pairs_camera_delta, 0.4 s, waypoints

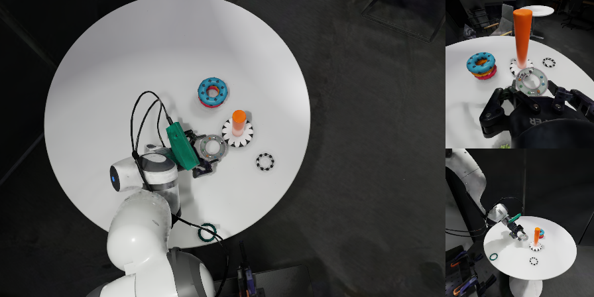R -38 -1 1243, 70 -23 68, 45 87 -17, 83. Camera 1294, -1 -22 -98

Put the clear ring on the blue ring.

position x=-6 y=-148 z=-3 rotation rx=-1.5 ry=-1.8 rz=-11.8 grip=-40
